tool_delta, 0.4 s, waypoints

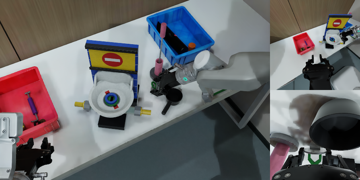R 81 804 568, -54 80 28, -26 16 -95, 43. L -225 602 257, -5 57 82, 100 0 6, 26. Camera 830, 0 83 56, 100 0 0

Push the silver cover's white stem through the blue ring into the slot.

R446541411502498487487 L529615561473495478501
